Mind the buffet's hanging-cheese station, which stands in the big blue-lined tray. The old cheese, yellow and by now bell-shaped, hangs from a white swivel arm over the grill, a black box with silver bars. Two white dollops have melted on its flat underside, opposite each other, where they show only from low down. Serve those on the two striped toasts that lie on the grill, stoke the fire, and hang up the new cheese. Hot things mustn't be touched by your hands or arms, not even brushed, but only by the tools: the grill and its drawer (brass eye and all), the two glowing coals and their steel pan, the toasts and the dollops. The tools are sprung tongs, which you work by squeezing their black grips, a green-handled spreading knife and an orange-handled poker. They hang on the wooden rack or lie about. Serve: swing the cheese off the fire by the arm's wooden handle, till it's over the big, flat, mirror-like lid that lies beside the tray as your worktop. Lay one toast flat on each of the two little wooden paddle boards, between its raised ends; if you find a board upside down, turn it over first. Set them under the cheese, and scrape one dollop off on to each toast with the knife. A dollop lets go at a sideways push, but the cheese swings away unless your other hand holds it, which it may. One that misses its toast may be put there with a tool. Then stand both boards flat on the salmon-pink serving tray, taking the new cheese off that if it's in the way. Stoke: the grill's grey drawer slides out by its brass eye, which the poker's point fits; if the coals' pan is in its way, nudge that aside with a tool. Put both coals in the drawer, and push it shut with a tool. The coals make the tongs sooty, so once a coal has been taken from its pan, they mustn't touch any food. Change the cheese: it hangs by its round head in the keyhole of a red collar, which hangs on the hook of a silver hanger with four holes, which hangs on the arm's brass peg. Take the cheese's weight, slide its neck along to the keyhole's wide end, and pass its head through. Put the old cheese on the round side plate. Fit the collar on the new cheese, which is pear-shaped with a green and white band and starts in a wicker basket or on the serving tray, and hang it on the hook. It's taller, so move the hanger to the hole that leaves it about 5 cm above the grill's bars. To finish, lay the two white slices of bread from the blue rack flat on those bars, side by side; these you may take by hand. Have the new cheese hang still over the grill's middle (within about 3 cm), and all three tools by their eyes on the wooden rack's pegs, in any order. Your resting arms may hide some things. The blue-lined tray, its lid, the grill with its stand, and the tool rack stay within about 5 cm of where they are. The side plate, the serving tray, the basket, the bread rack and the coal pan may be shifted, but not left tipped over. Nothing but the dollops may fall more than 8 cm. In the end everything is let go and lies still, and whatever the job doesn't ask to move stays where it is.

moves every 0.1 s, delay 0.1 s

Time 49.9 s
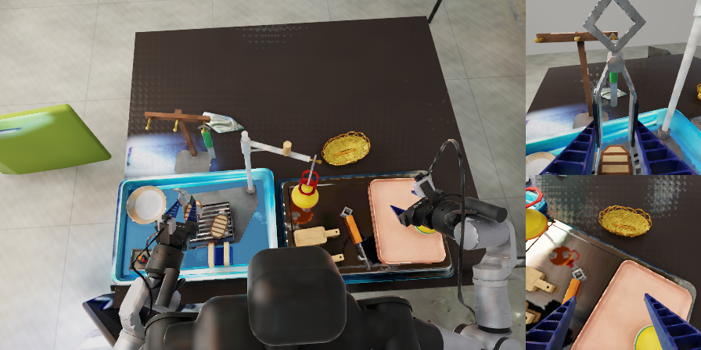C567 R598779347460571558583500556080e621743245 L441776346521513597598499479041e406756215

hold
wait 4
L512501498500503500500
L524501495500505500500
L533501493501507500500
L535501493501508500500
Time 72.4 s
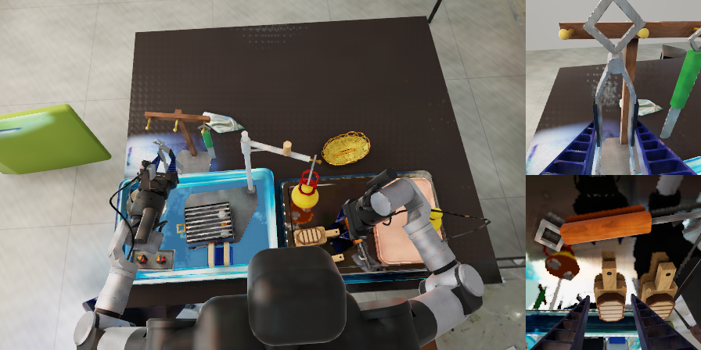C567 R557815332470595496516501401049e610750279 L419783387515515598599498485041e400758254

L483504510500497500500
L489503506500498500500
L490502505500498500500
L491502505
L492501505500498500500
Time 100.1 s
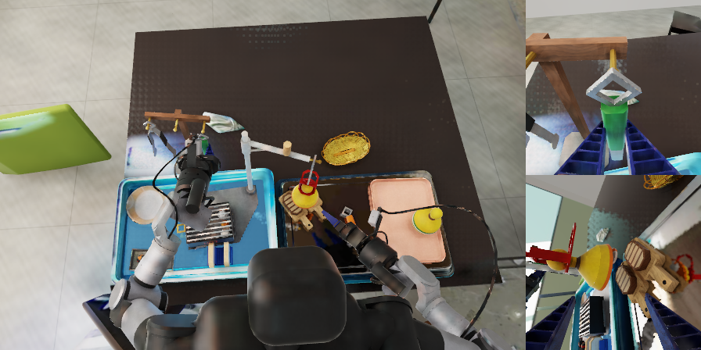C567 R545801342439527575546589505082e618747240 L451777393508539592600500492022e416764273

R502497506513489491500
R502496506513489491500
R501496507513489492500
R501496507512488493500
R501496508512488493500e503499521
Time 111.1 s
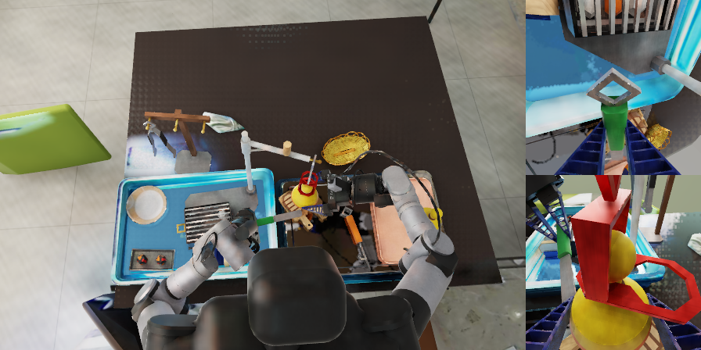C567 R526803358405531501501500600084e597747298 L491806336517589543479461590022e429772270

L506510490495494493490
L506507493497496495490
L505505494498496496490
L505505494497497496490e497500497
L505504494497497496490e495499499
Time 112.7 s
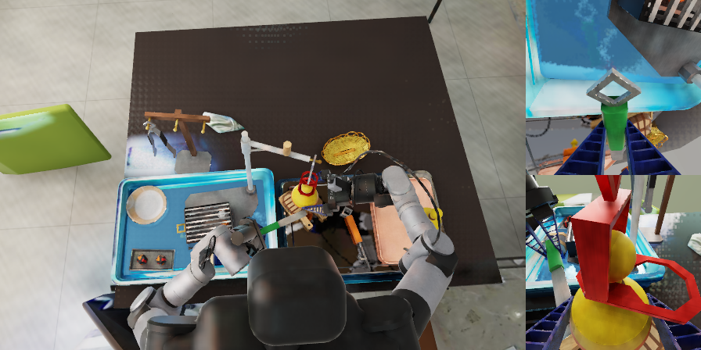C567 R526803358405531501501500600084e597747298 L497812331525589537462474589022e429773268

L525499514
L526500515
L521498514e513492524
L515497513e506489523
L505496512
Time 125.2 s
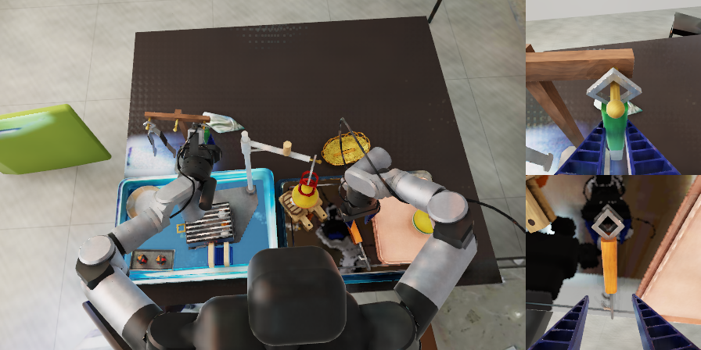C567 R571814336505598481596501528052e598712310 L452780402507538592600501492026e403732290

R501524500 L500499491500500500522
R502523501 L499498483500500500505
R502518500499501499500 L498499477
R502514499 L499497474
R501513499 L499498475
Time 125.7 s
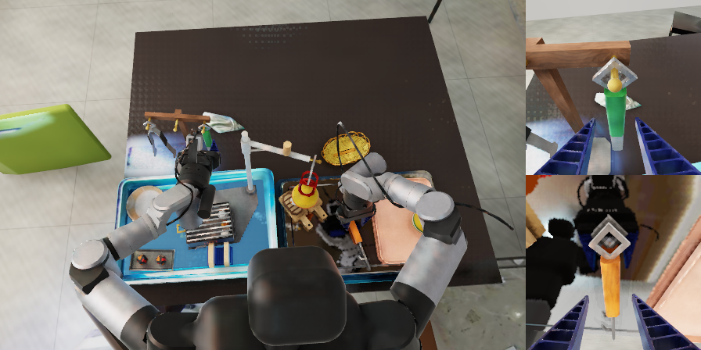C567 R571824337505598480596500528052e595717312 L451778394507538592600502492048e400731287

R502513498 L500498478
R502508499500500500460 L500500487
R502503499500500500460 L500501495
R501501500500500500463
R501501499500500500481
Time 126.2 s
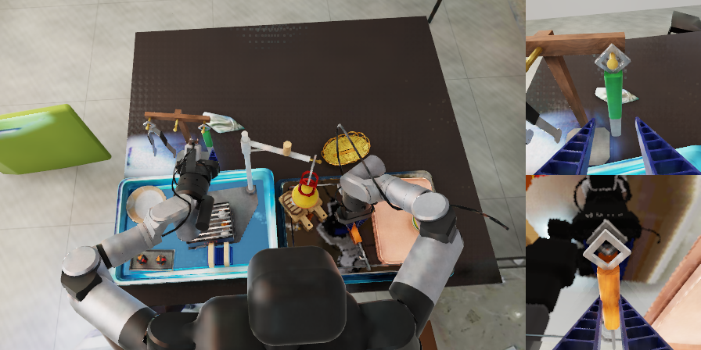C567 R571827336505598480596500528020e595719312 L451777389508538592600502491048e397730284

R501500499500500500481
R501500499500500500481
R501491499
R502482500
R501478501
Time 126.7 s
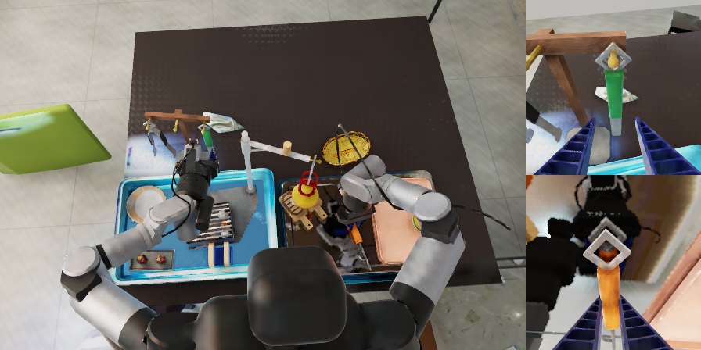C567 R572824336506598480596500528020e595717311 L451777389508538592600501491048e397730284

R499480500
R499484500
R500488500
R500490500
R500491500
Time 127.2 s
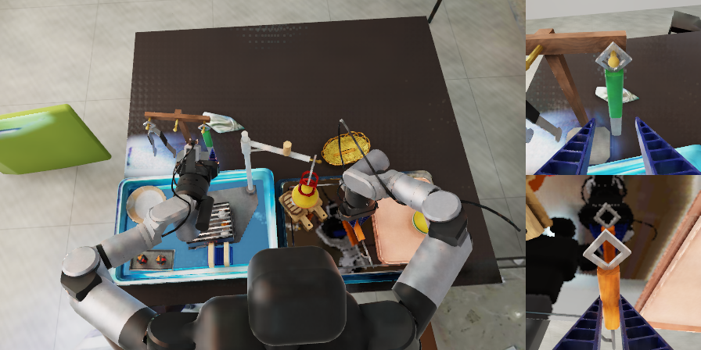C567 R571817336505598480596500528020e598713311 L451777389508538592600501491048e397730284

R500492500
R501493500
R501493500
R500492500
R500493500e499492501
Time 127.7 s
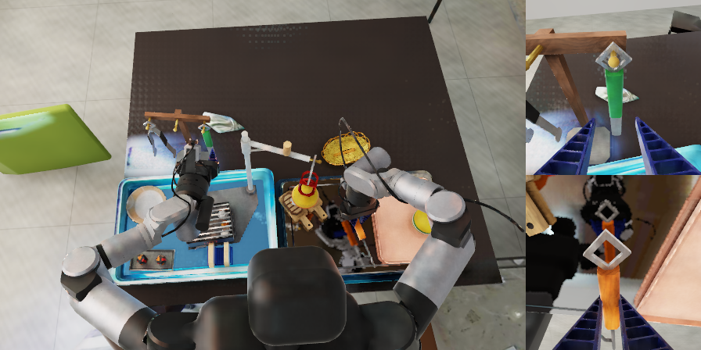C567 R571814336505598480596500528020e598711310 L451777389507538592600501491048e397730284

R500496500e498494501
R502499500
hold
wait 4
R497491493503496504490 L505501489501507499500
R493482486506491508490 L509502477503513498500
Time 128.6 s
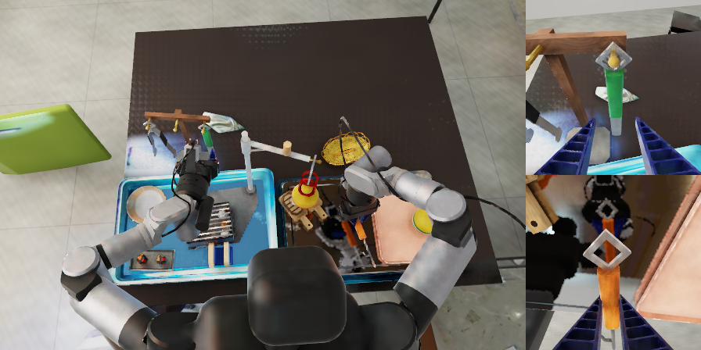C567 R571812335504598482595502530020e601707308 L452777387512537592599501487048e395730281

R489475481507488510490 L509506468503516498500
R487473478507487511490 L511507465502518497500
R485474480507487512490 L510507465502518497500
R483476481508487512490 L509506465502518497500
R478478485508487512490 L509507465502518497500
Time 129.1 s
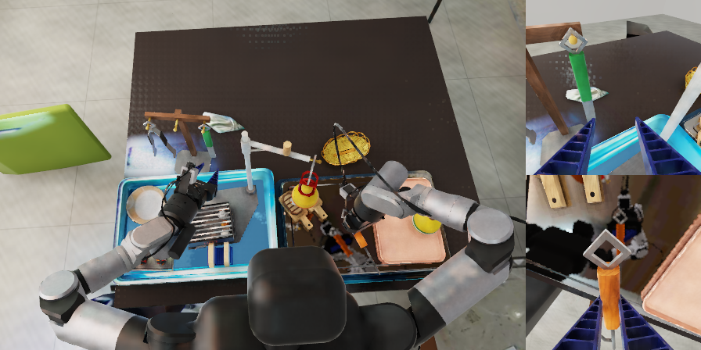C567 R565799325486599494585515551020e613698295 L458779370543530585590497456048e388730265

R475480487508487512490 L508506466503517498500
R469484492508488512490 L507507466503517497500
R466488494508488511490 L506506467503517497500
R465491496507488511490 L503506468502516497500
R466492498506488510490 L506504468503516497500
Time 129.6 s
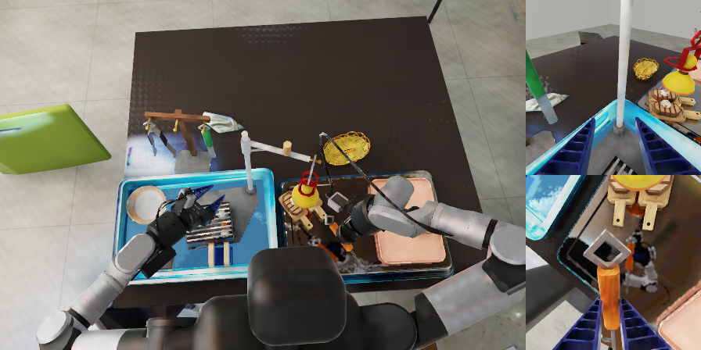C567 R549791321466594502566522571020e618695288 L464781351571523566569497427048e388742248

R465493499506489510490 L507504468503516497500
R463493499507489511490 L507504468503517496500
R464494499507489510490 L508504468503517496500
R465494499506489510490 L508505468503517497500e503504504
R464493498506489510490 L509504467503518497500e501502508
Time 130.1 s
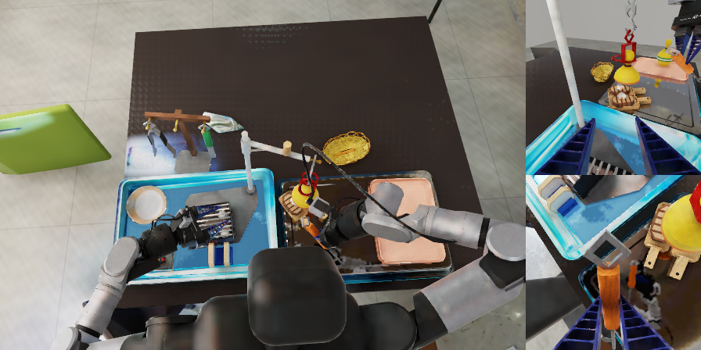C567 R531788321448586505546523586020e616697291 L469783333590515541542499409048e393750243

R464493499506489510490 L509504467503518497500
R464493499507489510490 L509504470503517497500
R465493499506490510490 L509503472502516497500
R465493498507489510490e494517511 L505501485501508499500
R465493500507489511490e493519511 L501501498
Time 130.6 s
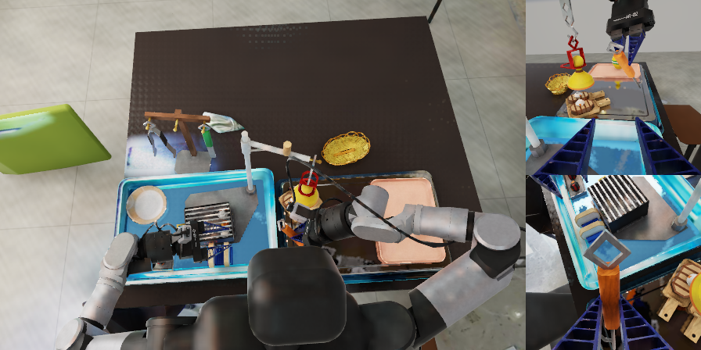C567 R513784320433574503524518596020e613702296 L473785318598510516516502401048e394751247

R465493500506489511490
R465493500506490510490
R464493500506490510490
R465493500506490510490
R480495501503495506490
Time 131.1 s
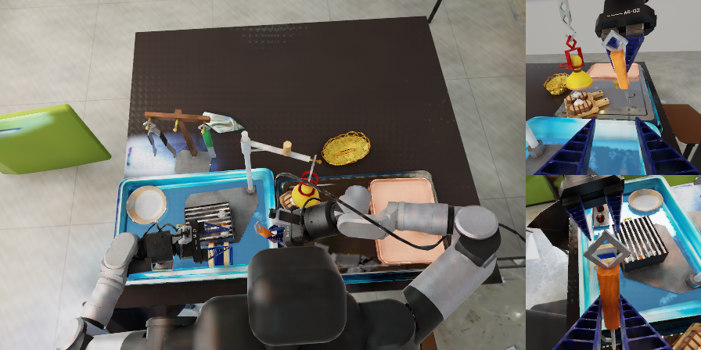C567 R494781320420560496501508600020e608710302 L473785319598510516516502401048e394751247

R483496501502496505490
R479496500504494506490
R479495500504494506490
R486496501502496504490
R489497501501497504490
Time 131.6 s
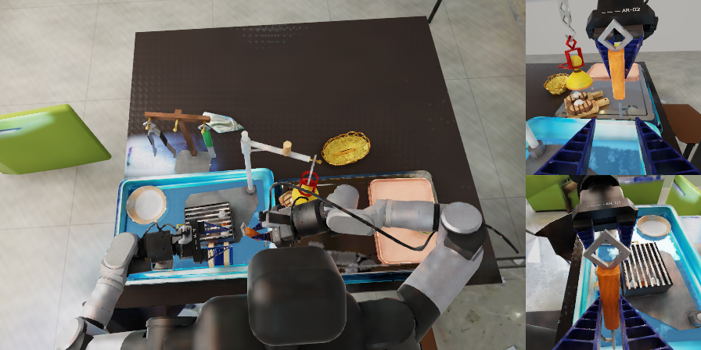C567 R486779320416554492491502600020e604717306 L473785319598510516516502401048e394751247

R490498500501497503490
R491499500501498502490
R492498500502498502490
R493498500501498502490
R493498500501498503490
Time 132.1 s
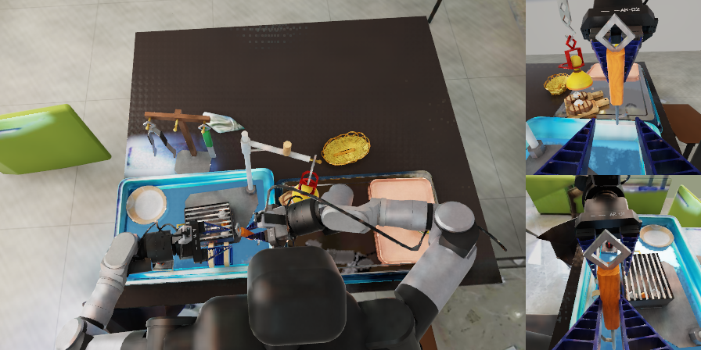C567 R482778320414550489487499599020e602720307 L473785319598510516516502401048e394751247

R493499500501498502490
R493499500501498502490
R495498500
hold
hold
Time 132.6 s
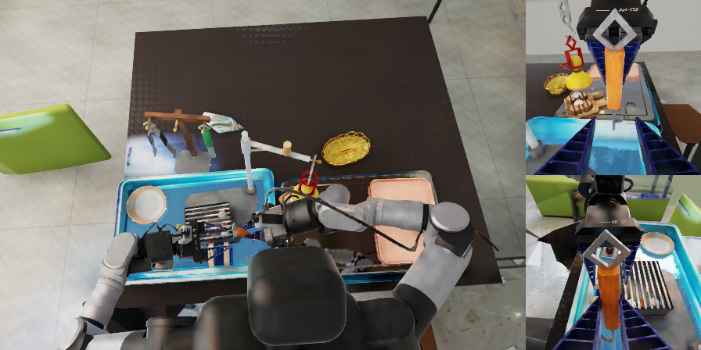C567 R479778320413548488484497599020e600722307 L473785319598510516516502401048e394752247

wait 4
L511501502501500500500
L520503503502500499500
L516501502
L513501502
L513501503
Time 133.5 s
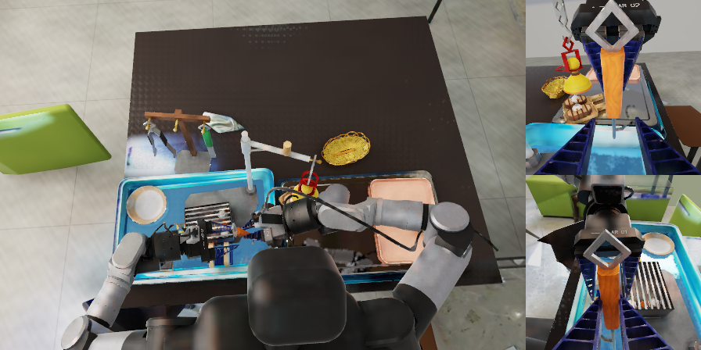C567 R479777320413548488484497599020e600723307 L479786320598509516516504401048e396754248

L514501502501500500500
L511501502
L506500501
L505499501
L506500501
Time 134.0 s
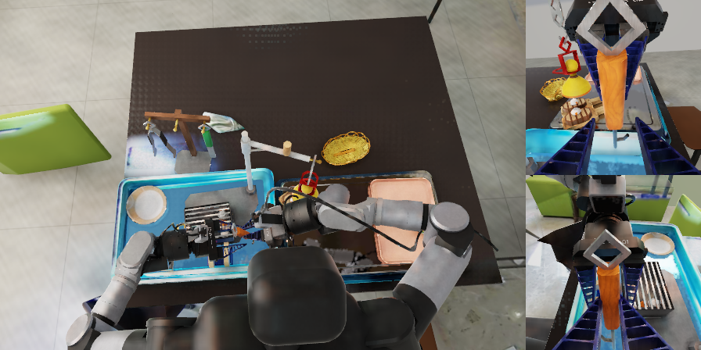C567 R479777320413548488484497599020e600723307 L484787321598509516516505401048e397756249

L507500501
L506500501
L506500501
L505500501
L503499501500500500460
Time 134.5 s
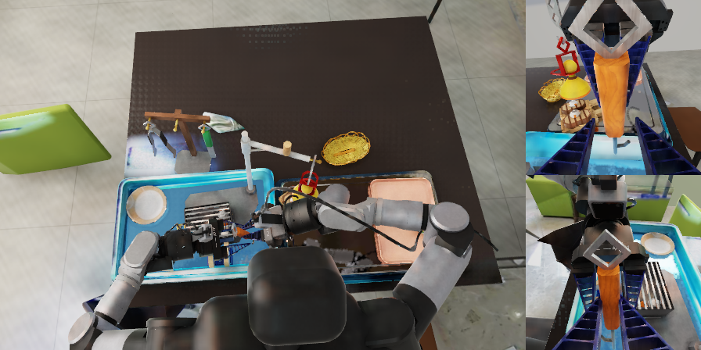C567 R479777320413548488484497599020e600723307 L487787321598509516516505401048e398756250

L501499501500500500460
L500500500500500500466
L500500500500500500481
L500500500500500500481
L500500500500500500481
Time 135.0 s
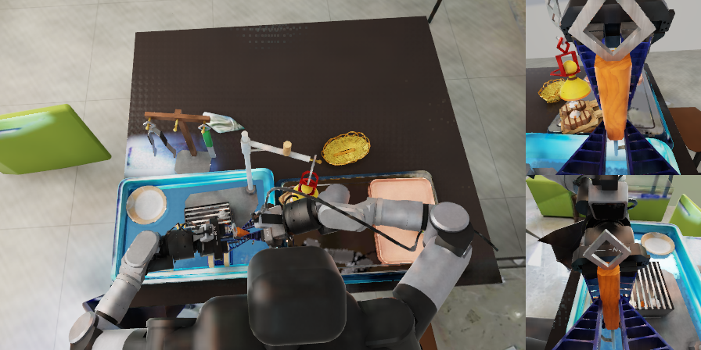C567 R479777320413548487484497599020e600723307 L487787321598509516516505401020e398756250

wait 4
R500500500500500500531
R500500500500500500531
R500500500500500500525
R500500500500500500506
hold
hold
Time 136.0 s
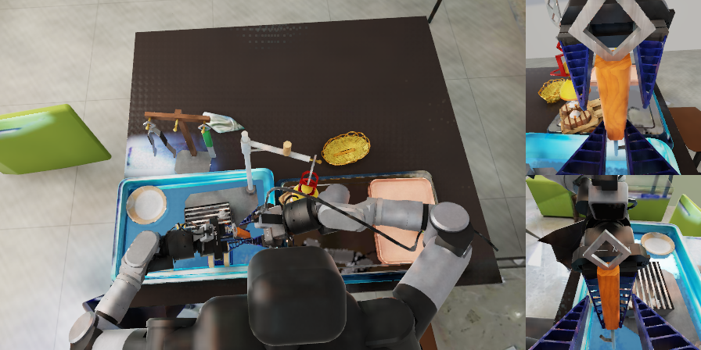C567 R479777320413548487484497599050e602722306 L487787321598509516516505401020e398756250

hold
R511494502
R522488503
R530485505
R531484504
R533490504499502499500
R534496503497504498500
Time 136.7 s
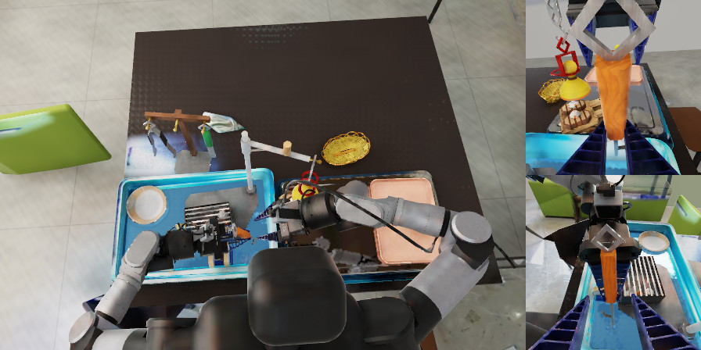C567 R493771322413548488485498599050e611718299 L487787321598509516516505401020e397755250

R535500502496505498500 L492491502499498501490
R535502502497505498500 L484483504499495502490
R536503502497505498500 L478480507499492502490
R536502502496505498500 L475481506498491503490
R536503502496505498500 L471488508497490504490
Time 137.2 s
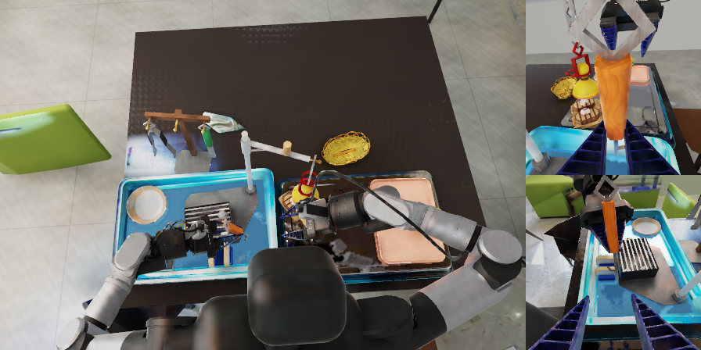C567 R511771323414550493494505600050e620712288 L479779324596513526526503403020e393750245

R536503503497505498500 L469495508497490504490
R536503503497506497500 L468500508497489503490
R536502503496506497500 L467502509497489503490
R536502503496505498500 L467503509497489504490
R537503503496505498500 L466503510497488504490
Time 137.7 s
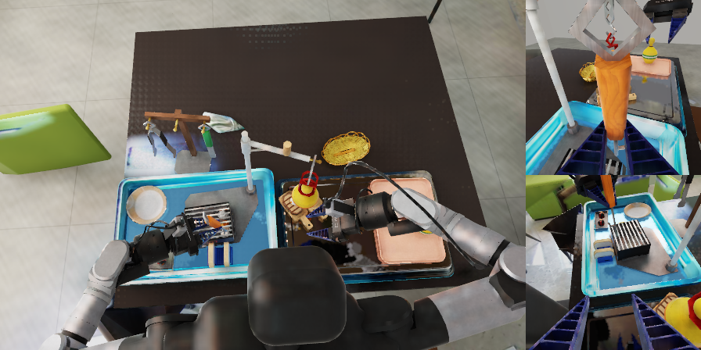C567 R530772324415553497503511599050e624704278 L462779329588520543544501410020e388740238

R537504503497506498500 L467503509496489504490
R537503503497506498500 L467503508496489504490e494480491
R537503502496506497500 L467502509497489504490
R537503503497506497500 L467504508497489504490
R536503503497506498500 L468506508497489504490
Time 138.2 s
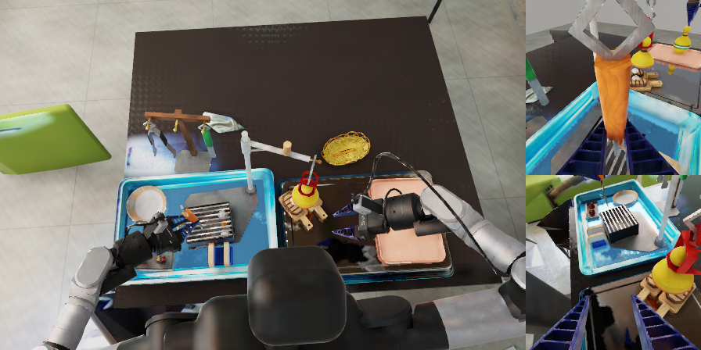C567 R548773326417556503514516598050e626697271 L445780334576529558561499421020e386733232

R537504502497506498500 L468509508497489504490
R537504502497506498500 L471515508497490503490
R537504502497506498500 L473521507497491503490
R537503502498506498500 L477523505497493503490
R537503502498507498500 L481522505498494503490
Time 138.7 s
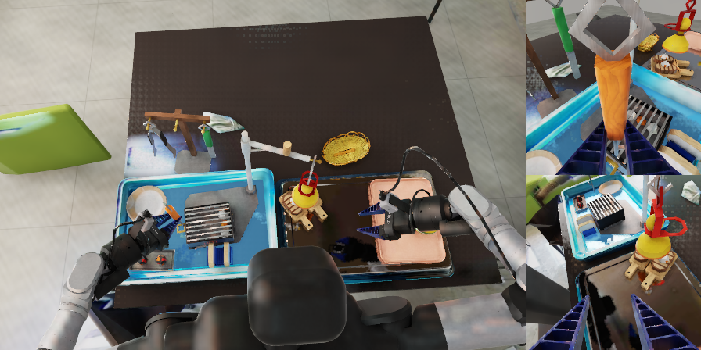C567 R566774327419558509524519595050e626692267 L431788337564536568573499432020e386731230

R538504502498507498505 L489513504499496501490
R538504502498506498505 L497504501
R538503502498507497506
R537503502498507497500
R537503501498506498500
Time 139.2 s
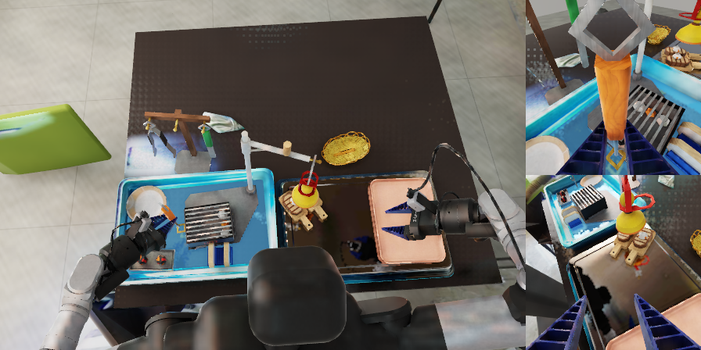C567 R585775329423561516536521591058e625691266 L428791338561538570576500434020e386733230

R537504502499507498500
R536504502500507498500
R537504501500506497500
R537504502500506496500
R536504502501507496500
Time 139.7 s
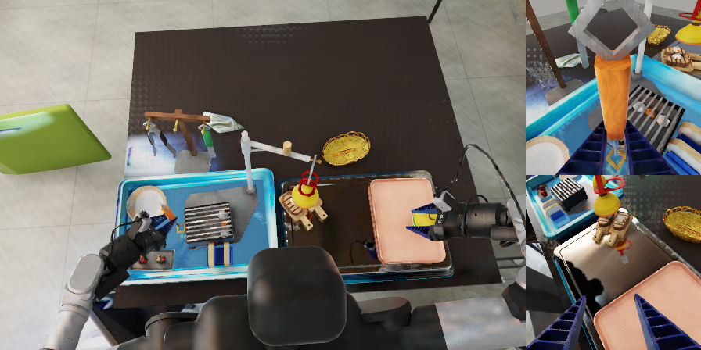C567 R604777330428565525547519586058e626692266 L428791338561537570576500434020e386733230

R536504502502507496500
R537504500502506496500
R536504501503506495500
R535504501503506494500
R522503500502504496500
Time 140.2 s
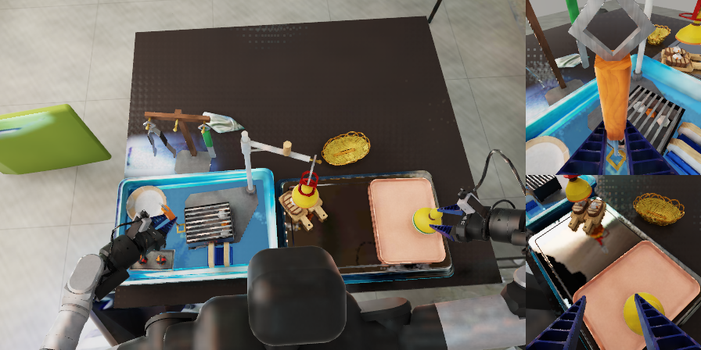C567 R622778332437568536557510581058e626693265 L428791338561537570576500435020e386733230

R520503501502504497500
R522503501502504497500
R521503500502504497500
R514502499501502498500
R512502499500502498505
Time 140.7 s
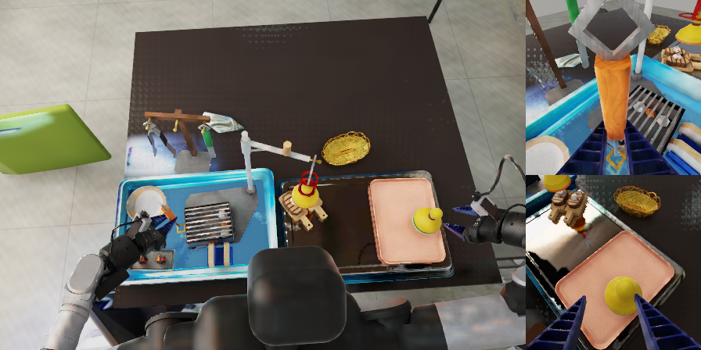C567 R631779333442570542562504578058e627695265 L428791338561537570576500435020e386733230

R510502500501502498505
R509502500
R509502499500501499500
R507501499500501499500
R506501499501501499500
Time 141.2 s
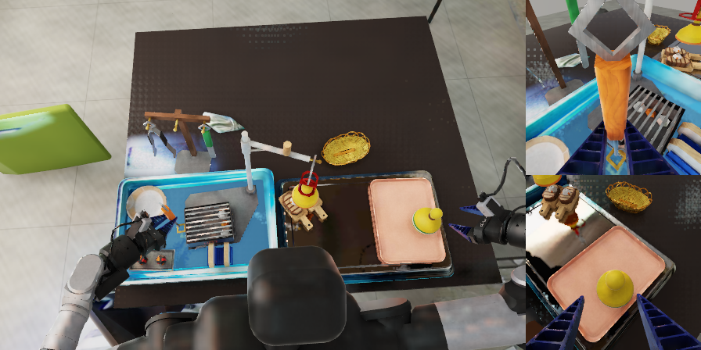C567 R635780333445570545564502577062e627696266 L428791338561537570576500435020e386733230

R507501499
R508502499500501498500
R504501499
R502500498
R501500498
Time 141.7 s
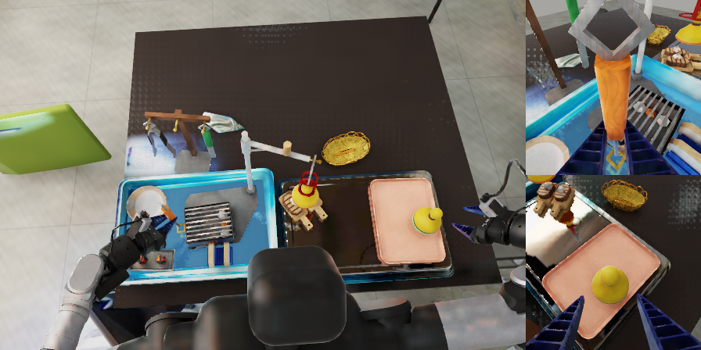C567 R637780333446571546565500576062e627696266 L428791338561537570576500435020e387734230

hold
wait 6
L501509502502500499490
L503518503504500498490
L503520502502500498490
L502517502
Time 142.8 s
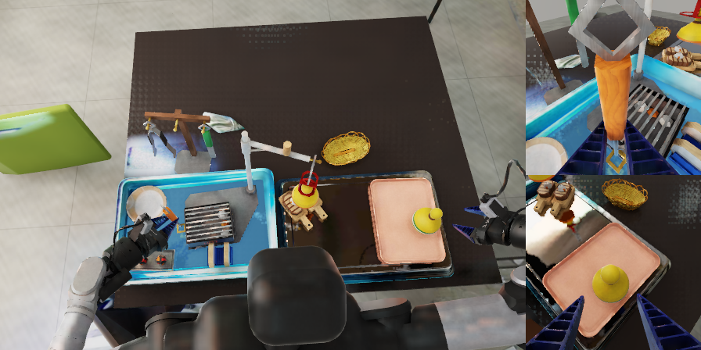C567 R637780333447571546565500576062e627696266 L429797339561534571576500435020e389739230

L500514502
L499514500
L491509499
L485503498
L481500500
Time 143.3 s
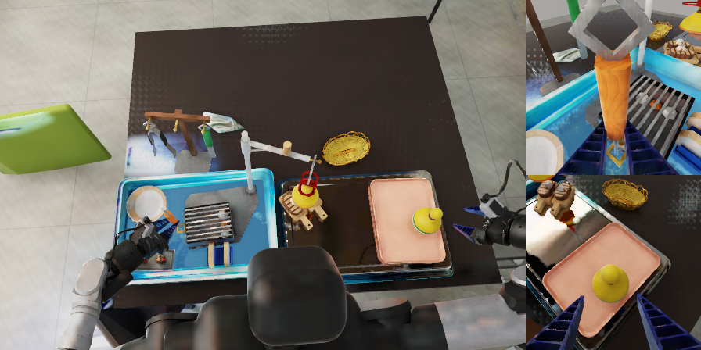C567 R637780333447571546565500576062e627696266 L426802338562534571575500434020e391744231

L480500500
L480500499
L480500499
L488500500
L489500500
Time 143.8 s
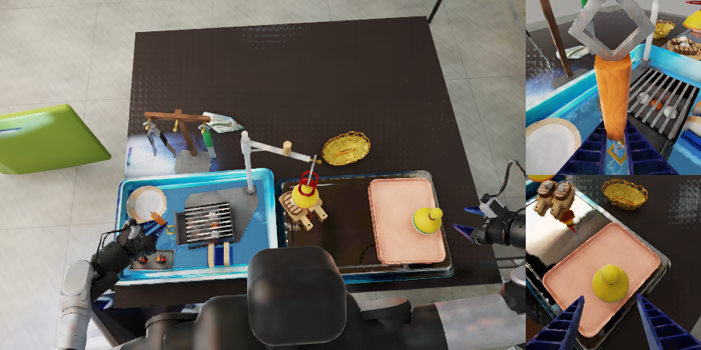C567 R637780333447571546565500576062e627696266 L417802337562534571576500435020e390743232

L488499500
L487499500
L492499501
L494499501
L494499500
